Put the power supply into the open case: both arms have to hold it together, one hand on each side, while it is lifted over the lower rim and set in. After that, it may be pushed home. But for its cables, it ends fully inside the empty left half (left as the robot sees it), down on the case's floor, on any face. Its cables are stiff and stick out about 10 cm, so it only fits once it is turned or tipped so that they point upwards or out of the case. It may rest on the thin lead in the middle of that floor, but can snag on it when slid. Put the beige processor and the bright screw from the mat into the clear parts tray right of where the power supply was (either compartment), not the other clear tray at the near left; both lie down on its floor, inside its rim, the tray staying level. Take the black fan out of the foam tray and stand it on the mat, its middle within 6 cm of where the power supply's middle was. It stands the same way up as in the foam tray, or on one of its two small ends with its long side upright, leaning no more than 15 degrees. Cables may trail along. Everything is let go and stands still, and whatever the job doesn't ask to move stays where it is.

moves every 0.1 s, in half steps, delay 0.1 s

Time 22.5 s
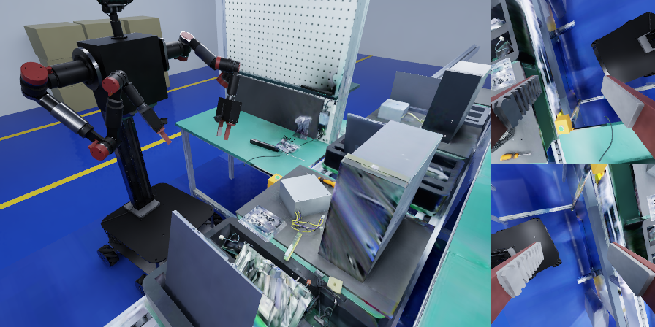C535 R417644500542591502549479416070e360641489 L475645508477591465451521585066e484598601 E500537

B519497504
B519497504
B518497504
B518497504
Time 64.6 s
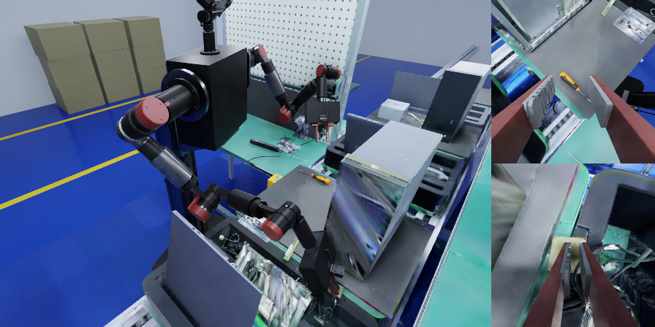C535 R567689356549584476456500410009e475645412 L583643495501583444400500499036e559638570 E500537

R498504496500490500500
R498502494500480500500
R494504492500472500500
R494502492501468502500
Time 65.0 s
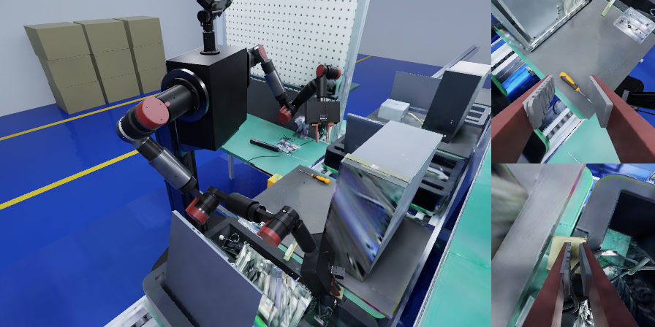C535 R568689355552584481466500406009e474646409 L583643495501583444400500499036e559638570 E500537

R495502493503480501500
R498502494500490500500
R498502496500492500500
R497496499
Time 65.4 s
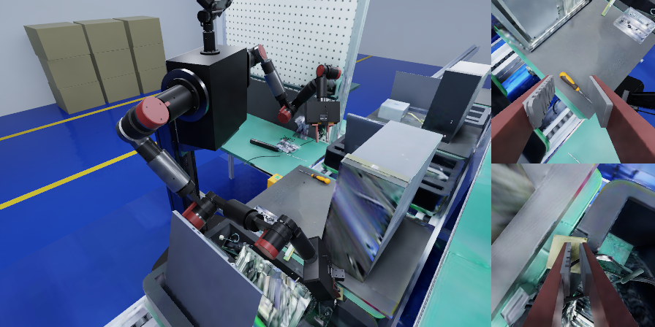C535 R567689354554584489479500402009e473646404 L583643495501583444400500499036e559638570 E500537

R497490499
R499490503500512500520
R502488506500522500520
R504490509500524500529
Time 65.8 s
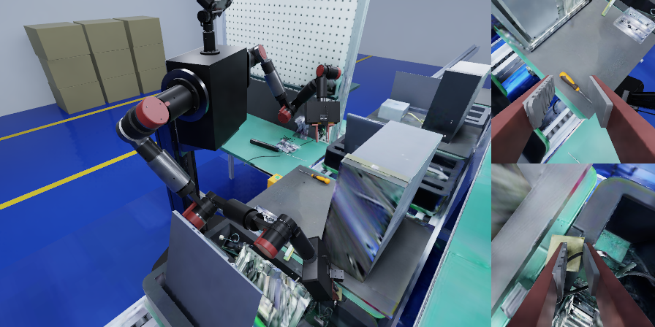C535 R566688353552584487475500403022e474646404 L583643495501583444400500499036e559638570 E500537

R503492507500524500518
R502496506500514500510
hold
hold
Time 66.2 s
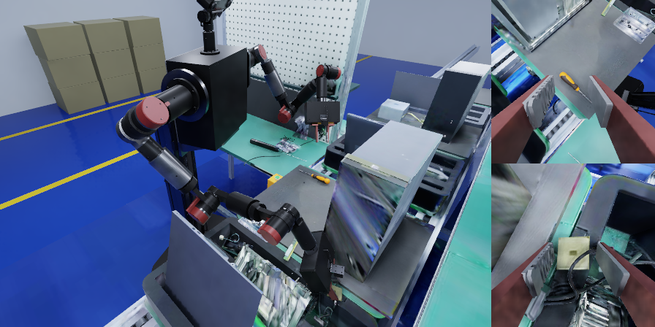C535 R567687355550585481463501407046e475645409 L583643495501583444400500499036e559638570 E500537

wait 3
R498502501
R497504503500502500500
R497504503
hold
hold
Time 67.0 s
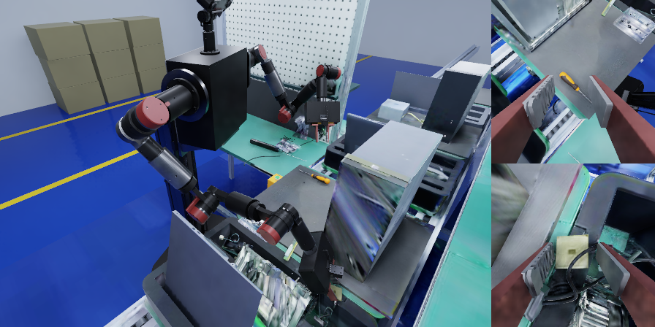C535 R566688355549585480462500408046e475646410 L583643495501583444400500499036e559638570 E500537

hold
R500502500
R500504500
R500504500
R500504500
R500506500
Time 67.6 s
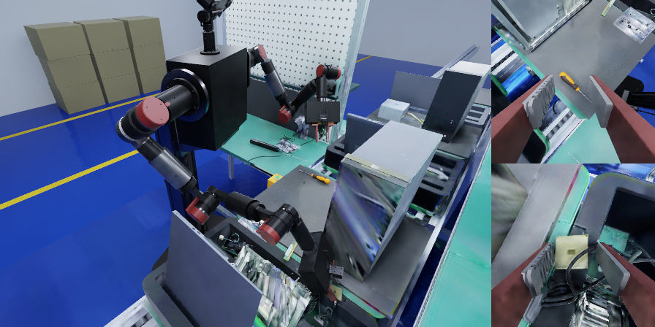C535 R566688355550584480462500408046e474646410 L583643495501583444400500499036e559638570 E500537

R500506500
R500504500
R500504500
R500504500
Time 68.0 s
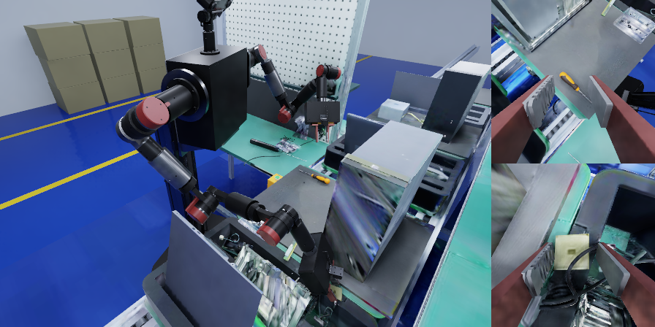C535 R566689355550584480462500408046e474646410 L583643495501583444400500499036e559638570 E500537

R498504501
R498506501
R500506500
R500500500
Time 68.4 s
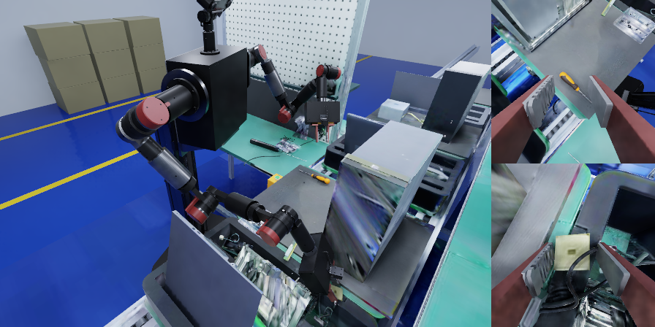C535 R567689355550584480462500408046e474646410 L583643495501583444400500499036e559638570 E500537

R500500500
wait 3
R500502500
R500502500500500500495
R500500500500500500495
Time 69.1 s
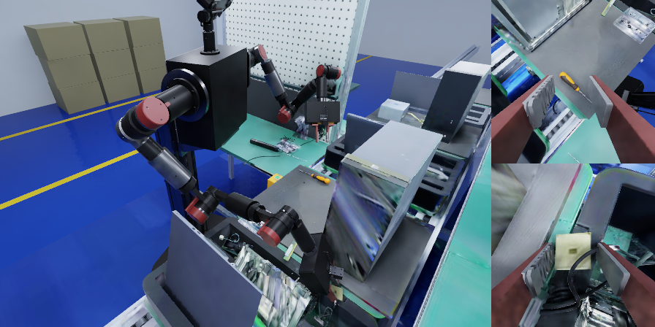C535 R567690355550584480462500408046e474646410 L583643495501583444400500499036e559638570 E500537

R500500500500500500495
R500500500500500500495
R500500500500500500495
R500500500500500500495
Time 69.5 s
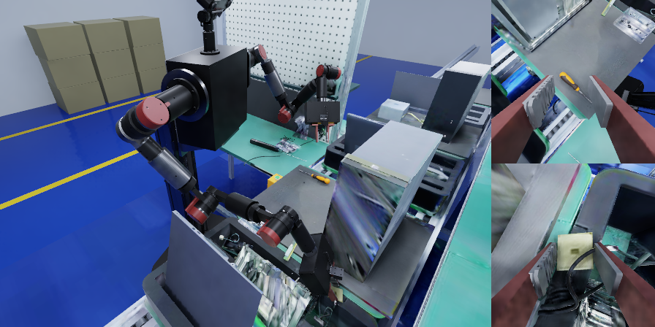C535 R567690355550584479462500408038e474646410 L583643495501583444400500499036e559638570 E500537

R500500500500500500495
R500502500500500500495
R500502500500500500508
hold
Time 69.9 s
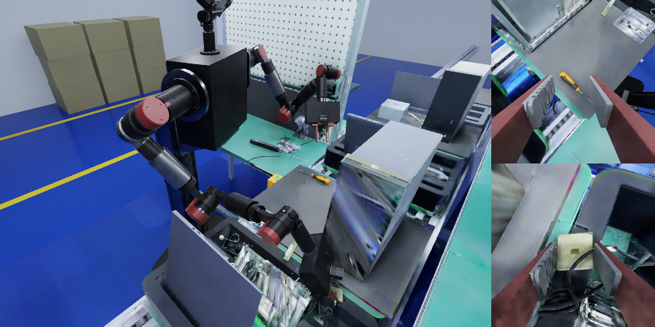C535 R567690355550584479462500408038e474646410 L583643495501583444400500499036e559638570 E500537

hold
hold
R498482501
R498464501
R487454516
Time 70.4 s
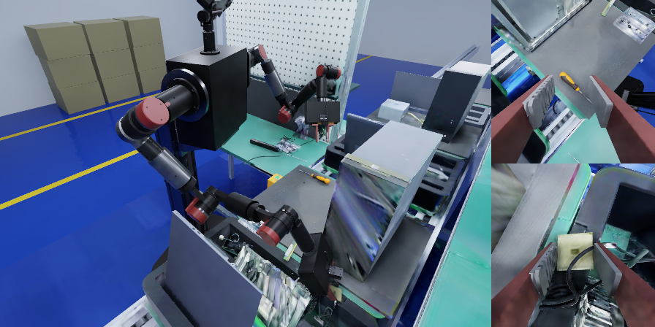C535 R566688355549585480462500408038e474646411 L583643495501583444400500499036e559638570 E500537

R474450531
R452448557
R439444576
R434462595500476500500
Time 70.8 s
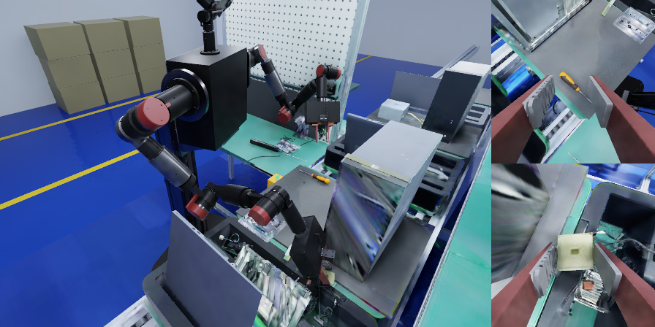C535 R560678361550584479462500408038e473646415 L583643495501583444400500499036e559638570 E500537

R435478603500452500500
R435492608502442499500
R437496609502440499500
R435500610501440502500
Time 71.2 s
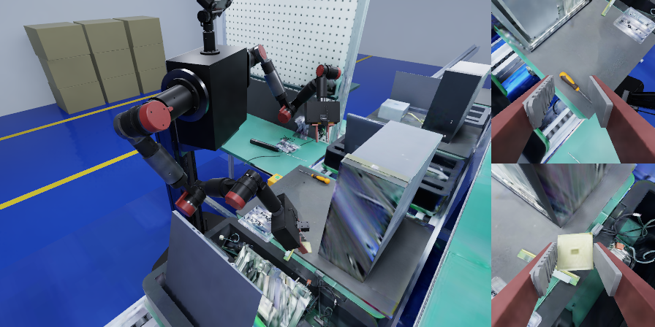C535 R545672386554584498496500400038e460650423 L583643495501583444400500499036e559638570 E500537

R435498610500438500500
R435500610500438500500
R435500610500440500500
R437500609500440500500
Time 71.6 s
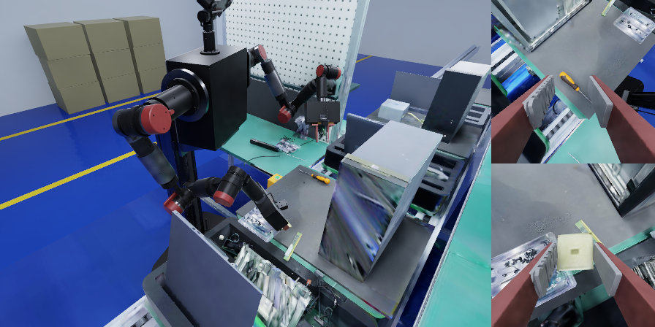C535 R533672406550584519535500407038e451653424 L583643495501583444400500499036e559638570 E500537

R437500607500438500500e469508489
R452532577500458500500e450508495
R465566545500480500500
R477562523501492502500
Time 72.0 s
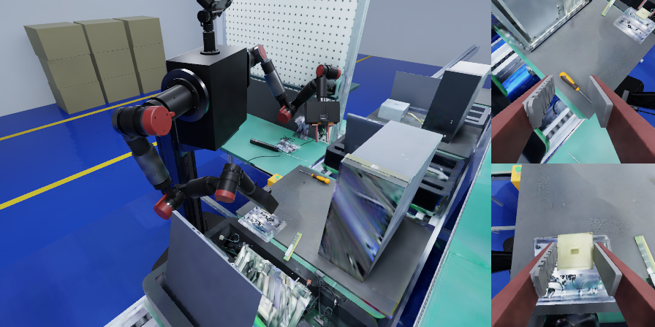C535 R522674427540584537570499428038e442655423 L583643495501583444400500499036e559638570 E500537

R489546511
R497532503
R498524501
R500512500
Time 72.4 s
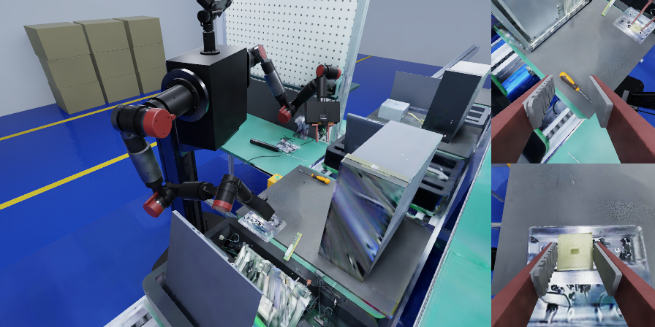C535 R519686430537584538572500430038e433655425 L583643495501583444400500499036e559638570 E500537

hold
hold
hold
R500500500500500500514
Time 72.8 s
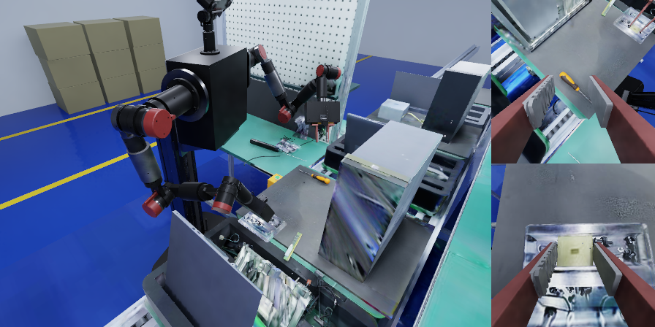C535 R518687430537584538572500430038e432655425 L583643495501583444400500499036e559638570 E500537

R500500500500500500510
hold
hold
hold
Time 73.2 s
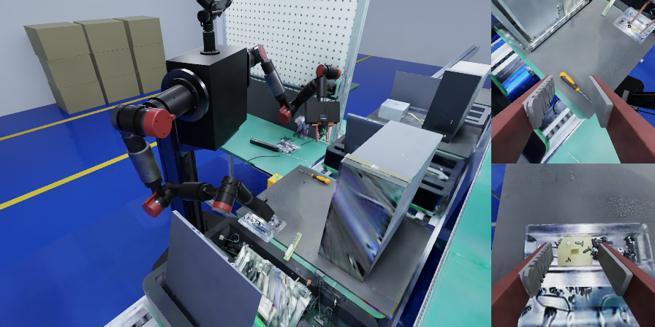C535 R518687430537584538572500430048e432655425 L583643495501583444400500499036e559638570 E500537

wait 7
R499482498
R496466495
R488442488498506501500
R481424480497510503500
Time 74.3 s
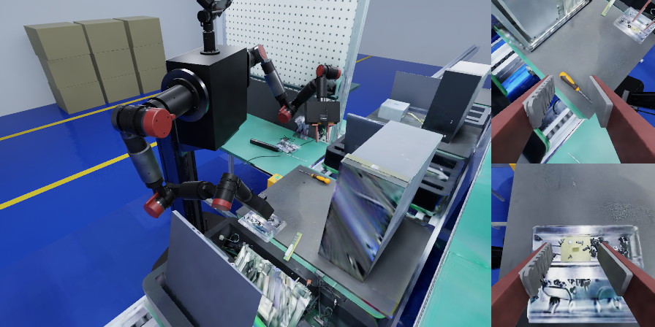C535 R517682429537585538572500430048e434655425 L583643495501583444400500499036e559638570 E500537

R471446473492530512500
R463474470487550521500
R456488468487554525500
R453492466487554525500
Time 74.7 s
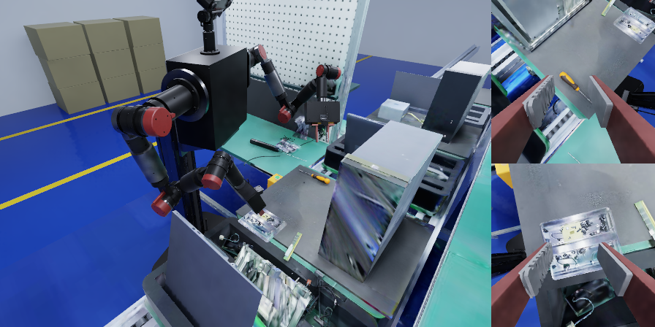C535 R512673424537590525555501416048e439654426 L583643495501583444400500499036e559638570 E500537

R453496466489556520500
R453500466489558515500
R454504467493560505500
R455506469498560496500
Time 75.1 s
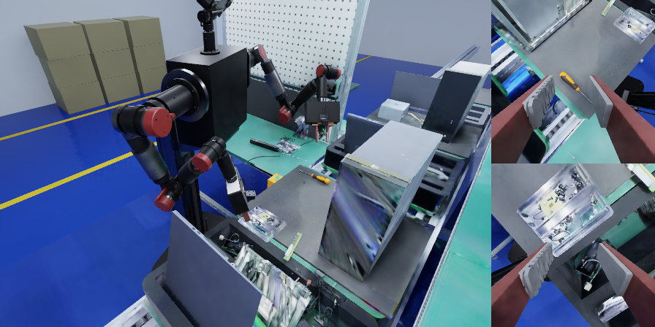C535 R501672416528596502509499400048e436652433 L583643495501583444400500499036e559638570 E500537

R453510470500560494500
R455514469499562492500e406472535
R458524472500554494500e406470524
R461532473500546496500
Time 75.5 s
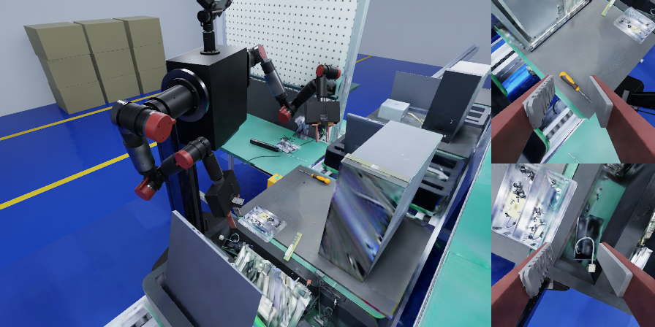C535 R493674410531594489469500405048e421648441 L583643495501583444400500498036e559638570 E500537

R471538477499526498500
R480544484
R492526492
R497508497
